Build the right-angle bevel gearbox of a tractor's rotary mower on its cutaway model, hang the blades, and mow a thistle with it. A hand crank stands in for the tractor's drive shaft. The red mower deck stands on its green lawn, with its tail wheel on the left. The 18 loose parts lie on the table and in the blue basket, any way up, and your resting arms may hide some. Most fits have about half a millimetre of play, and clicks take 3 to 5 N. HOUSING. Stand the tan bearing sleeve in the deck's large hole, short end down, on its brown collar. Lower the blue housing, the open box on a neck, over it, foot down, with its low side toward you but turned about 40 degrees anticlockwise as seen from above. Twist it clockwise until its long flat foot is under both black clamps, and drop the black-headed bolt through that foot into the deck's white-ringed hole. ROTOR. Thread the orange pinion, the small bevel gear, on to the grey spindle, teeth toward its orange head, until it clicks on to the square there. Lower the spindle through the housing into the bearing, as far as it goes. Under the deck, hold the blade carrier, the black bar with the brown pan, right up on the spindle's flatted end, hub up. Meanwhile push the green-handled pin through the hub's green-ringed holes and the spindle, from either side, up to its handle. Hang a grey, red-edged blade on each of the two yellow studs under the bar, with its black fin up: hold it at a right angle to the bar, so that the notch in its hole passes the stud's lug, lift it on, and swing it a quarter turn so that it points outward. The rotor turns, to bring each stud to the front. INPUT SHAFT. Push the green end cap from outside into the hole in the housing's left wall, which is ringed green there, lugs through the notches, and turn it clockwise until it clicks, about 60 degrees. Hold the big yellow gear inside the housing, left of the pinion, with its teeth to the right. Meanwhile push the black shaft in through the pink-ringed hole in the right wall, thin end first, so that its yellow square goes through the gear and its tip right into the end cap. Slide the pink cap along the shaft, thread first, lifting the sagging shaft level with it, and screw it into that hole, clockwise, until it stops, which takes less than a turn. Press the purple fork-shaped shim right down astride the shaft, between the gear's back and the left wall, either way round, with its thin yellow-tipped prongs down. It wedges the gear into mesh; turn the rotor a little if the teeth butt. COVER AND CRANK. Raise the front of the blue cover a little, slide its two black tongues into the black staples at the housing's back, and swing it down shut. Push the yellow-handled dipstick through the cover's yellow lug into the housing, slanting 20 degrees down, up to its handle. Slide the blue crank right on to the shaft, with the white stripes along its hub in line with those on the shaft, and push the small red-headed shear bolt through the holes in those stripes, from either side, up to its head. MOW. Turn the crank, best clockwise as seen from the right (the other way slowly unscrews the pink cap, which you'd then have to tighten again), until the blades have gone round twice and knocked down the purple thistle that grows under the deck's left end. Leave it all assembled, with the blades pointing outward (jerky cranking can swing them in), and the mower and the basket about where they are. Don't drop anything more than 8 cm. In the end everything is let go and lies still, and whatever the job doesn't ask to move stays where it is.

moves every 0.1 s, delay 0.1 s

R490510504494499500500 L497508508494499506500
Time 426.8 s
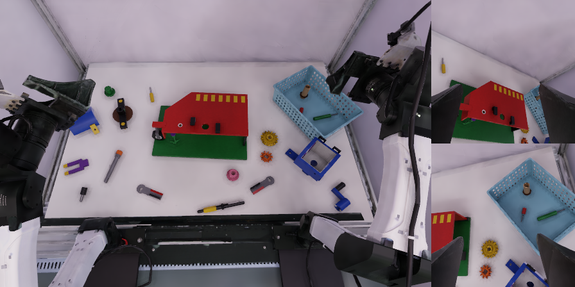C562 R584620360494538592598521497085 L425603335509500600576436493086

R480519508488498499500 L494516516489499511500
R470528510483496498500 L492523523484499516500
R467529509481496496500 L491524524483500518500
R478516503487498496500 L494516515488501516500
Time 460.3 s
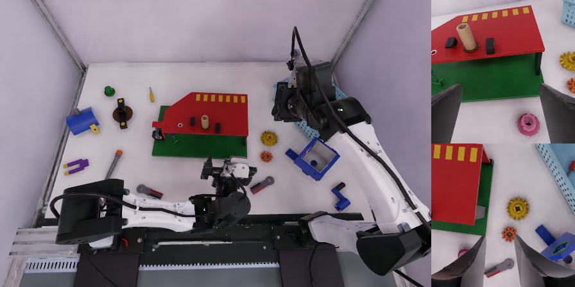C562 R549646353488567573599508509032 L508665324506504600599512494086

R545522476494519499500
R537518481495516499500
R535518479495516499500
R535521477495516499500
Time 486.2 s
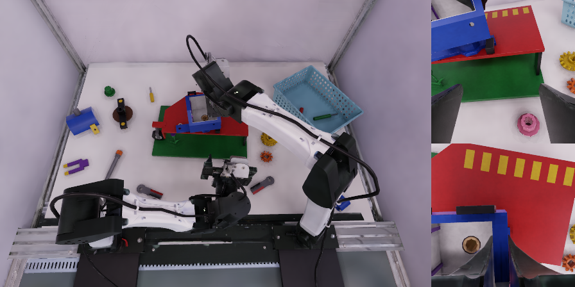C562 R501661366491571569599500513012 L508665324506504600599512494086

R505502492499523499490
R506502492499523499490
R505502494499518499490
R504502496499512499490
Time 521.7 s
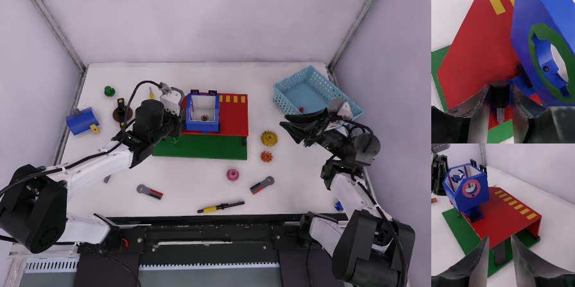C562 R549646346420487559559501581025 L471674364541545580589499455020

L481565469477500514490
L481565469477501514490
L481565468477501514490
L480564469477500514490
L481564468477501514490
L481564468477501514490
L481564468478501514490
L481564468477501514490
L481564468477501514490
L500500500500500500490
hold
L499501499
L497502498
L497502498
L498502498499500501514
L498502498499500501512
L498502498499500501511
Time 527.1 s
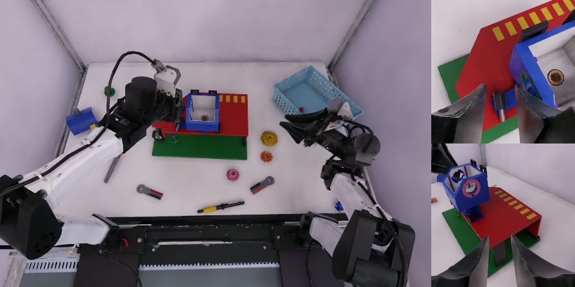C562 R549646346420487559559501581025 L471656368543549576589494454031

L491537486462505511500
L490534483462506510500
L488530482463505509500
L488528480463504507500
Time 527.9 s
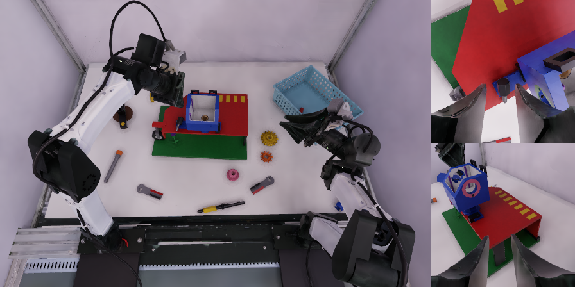C562 R549646346420487559559501581025 L469661371539584538588478457031

L492527469472502504500
L495527470477502503500
L498521476482502502500
L499519481486501501500
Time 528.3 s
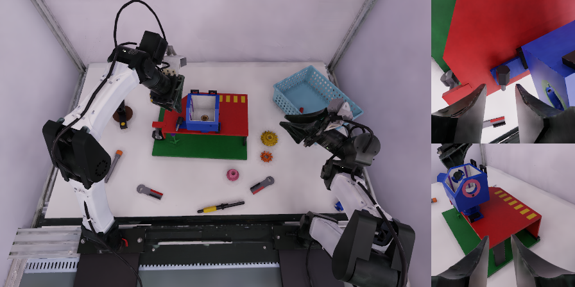C562 R549646346420487559559501581025 L468666367538590523588473461031

L501519485489501501500
L502519486490501500500
L501519486490501500500
L500519487490501500500
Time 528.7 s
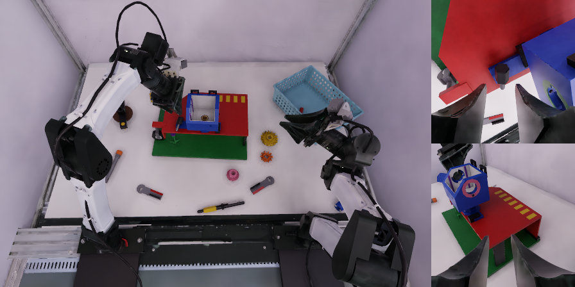C562 R549646346420487559559501581025 L468666366538590522588473461031

L500519487490501501500
L500519487490501501500
L500519487490501501500
L499519487491500501500
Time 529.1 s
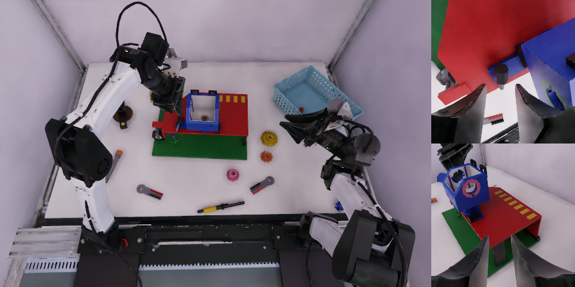C562 R549646346420487559559501581025 L468667366538590521588472461031

L499517488491500501500
L499512489493500501500
L499505494496500500500
L499500496
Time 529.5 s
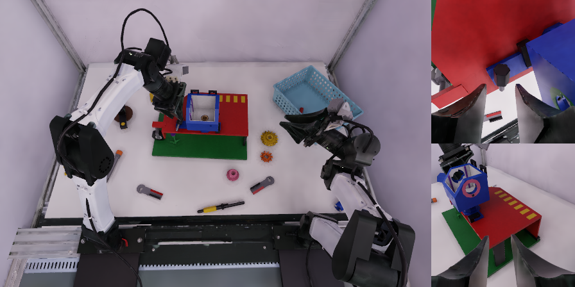C562 R549646346420487559559501581025 L468671364538591515588470462031

L499498497
L499498498
L499498499
L499498500
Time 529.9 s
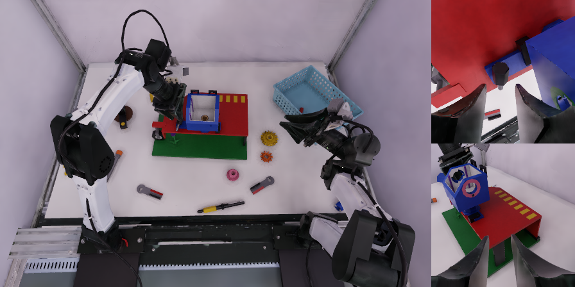C562 R549646346420487559559501581025 L468671363538592514587469462031

L500498500
L500498500
L500498500
L500498500
L500497501
L500497501
L500497501
L500497501
L500497501
L500497501
L500497501
L501498502506498499500
L503499503511497497500
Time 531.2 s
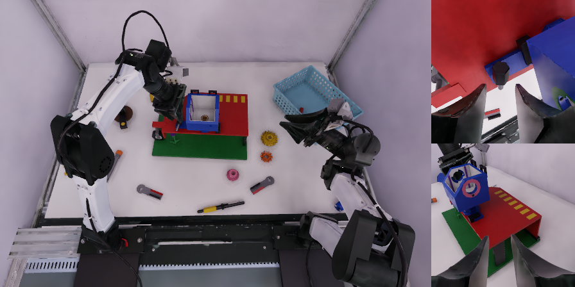C562 R549646346420487559559501581025 L468672363538592513588469463031

L503501504512498497500
L505500511513499497500
L507501517512500497500
L507507515509500498500
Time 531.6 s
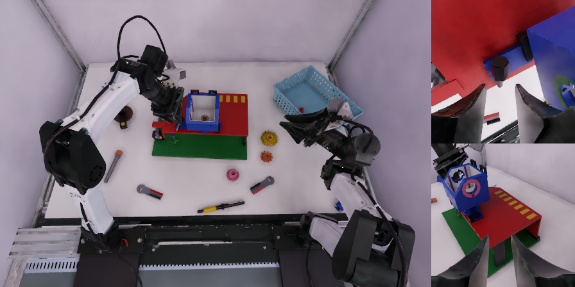C562 R549646346420487559559501581025 L468672362541589521587469462031

L506509511507500499500
L507507510506501500500
L506502509505501500500
L506499508505501500500
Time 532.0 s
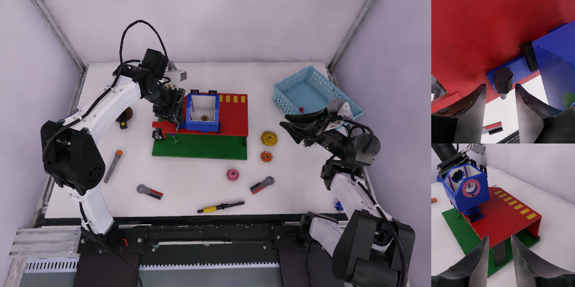C562 R549646346420487559559501581025 L469675363541588523587469461031

L504499507504500500500
L503499507504500500500
L503500506503500501500
L503500505503500501500
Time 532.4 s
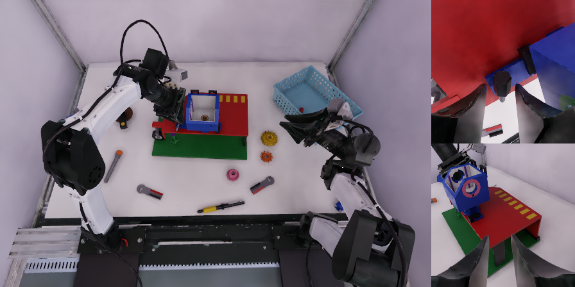C562 R549646346420487559559501581025 L469675364542588524587469461031

L502500504
L501500504
L500500503
L499500502
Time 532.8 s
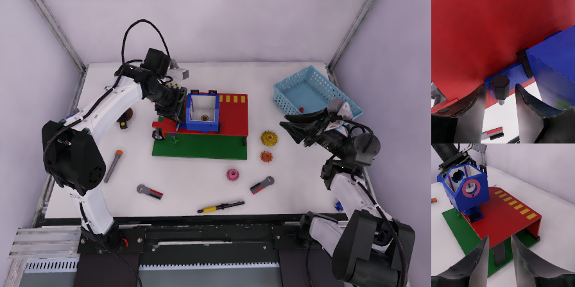C562 R549646346420487559559501581025 L470675365541587525587471460031

hold
hold
hold
L500500500500500500470
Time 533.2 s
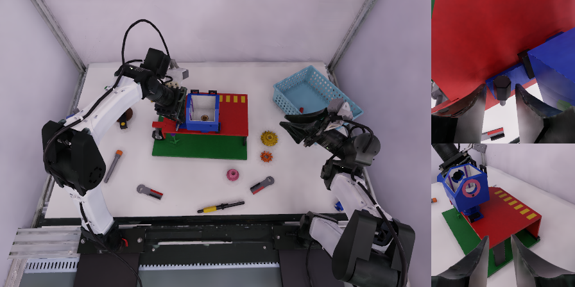C562 R549646346420487559559501581025 L470675365541588526587471460031

L500500500500500500470
L500500500500500500480
L499501500500500500482
L498501500500500500482
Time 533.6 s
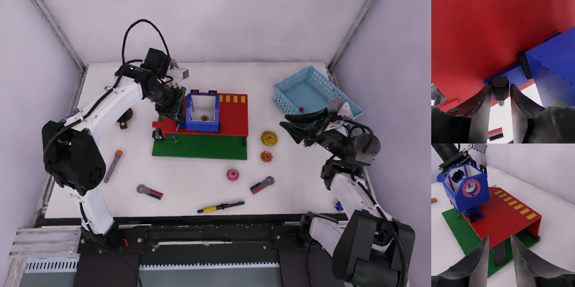C562 R549646346420487559559501581025 L470675365541587526587471460019

L499501500500500500482
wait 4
L493486497501502500490
L487470495502503499490
L486468494508503500490
L487467495514503500490
L492474498520502499490
L497487501524501498490
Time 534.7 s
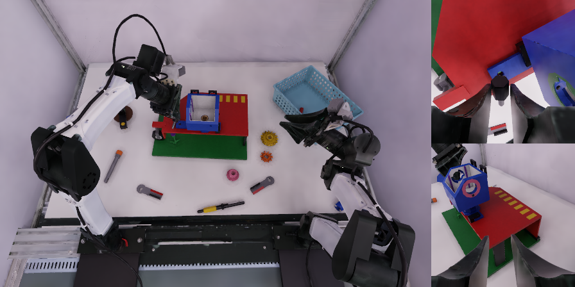C562 R549646346420487559559501581025 L467667362542585533586475456019

L501495507526499497490
L503497511529499496490
L506491513531498495490
L506485513533498493490
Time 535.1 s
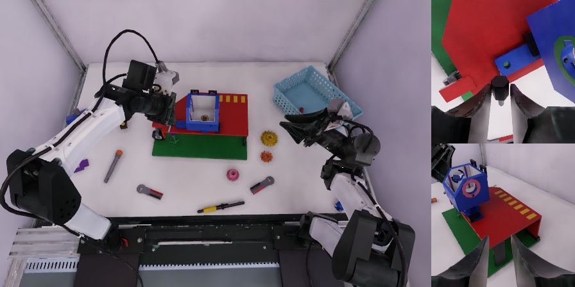C562 R549646346420487559559501581025 L464670359541577549587483453019

L505481512533497491490
L505480511532496490490
L505479510531496490490
L507478510530497489490
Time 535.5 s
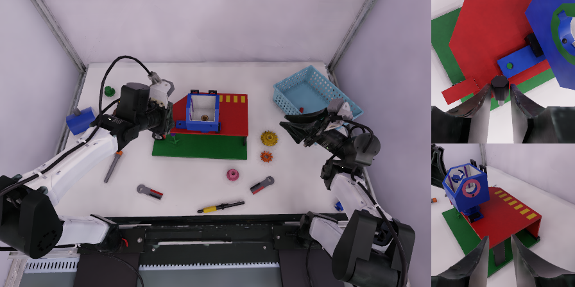C562 R549646346420487559559501581025 L463670358543559568588492452019

L507476510529497489490
L507475510528497489490
L509472510528498489490
L510470510527498489490
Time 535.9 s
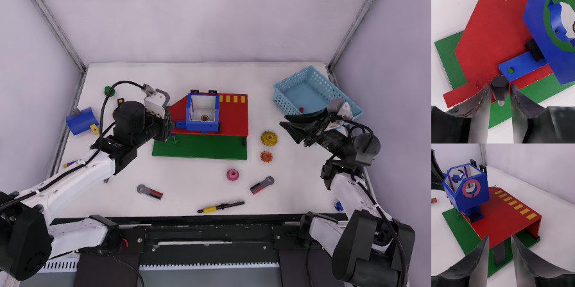C562 R549646346420487559559501581025 L463670357544541580588496453019

L511469510526499489490
L512468511525499489490
L512467510524500489490
L511468509523500490490
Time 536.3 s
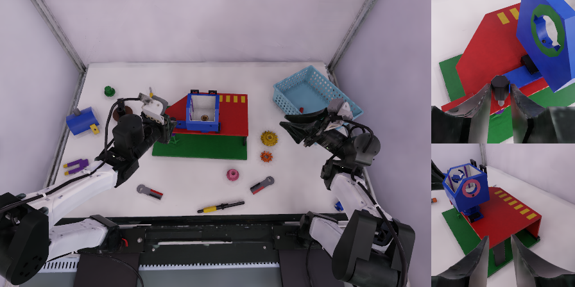C562 R549646346420487559559501581025 L465666358546521586588498453019

L510474507520501491490
L509479504518501492490
L508488502515501493490
L507494501513500494490
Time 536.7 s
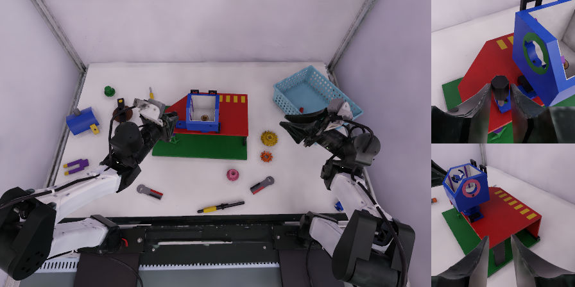C562 R549646346420487559559501581025 L467661359547504588588500452019

L506498502510500496490
L505500502508500497490
L504499502507500498490
L504501502505500498490
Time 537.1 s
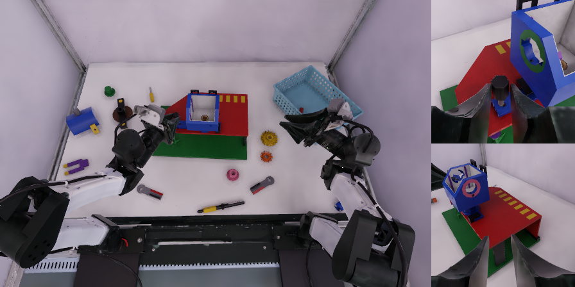C562 R549646346420487559559501581025 L468663359547498588588500453019

L504504501504501499490
L503503501
L503501501
L503499501
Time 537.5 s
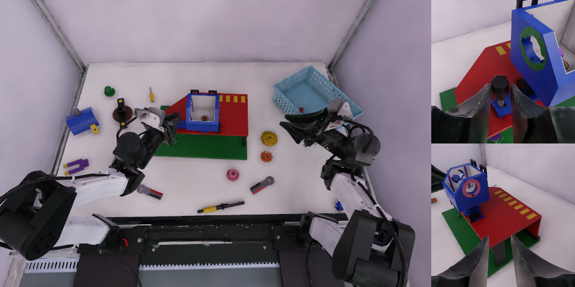C562 R549646346420487559559501581025 L468664359547496588588500453019

L503499501
L503501501
L503501501
L503502501
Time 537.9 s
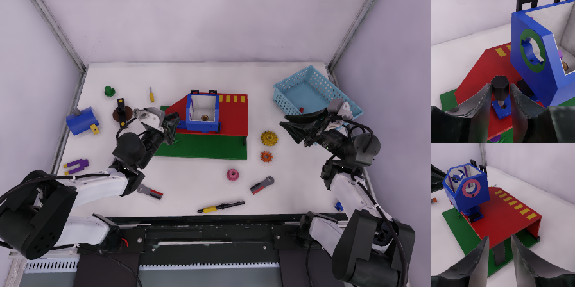C562 R549646346420487559559501581025 L468663359547495588588501453019

L502501500
hold
hold
hold
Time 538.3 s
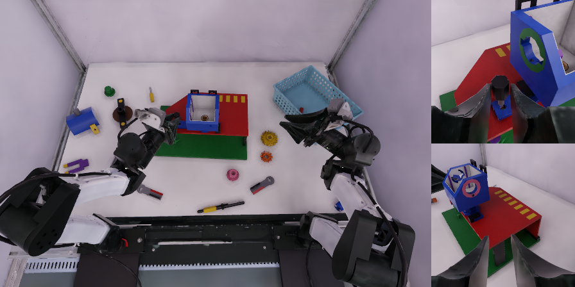C562 R549646346420487559559501581025 L468664360547494588588501453019

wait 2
L501503501500500499490
L503506502500500498490
L503507502
L502508501
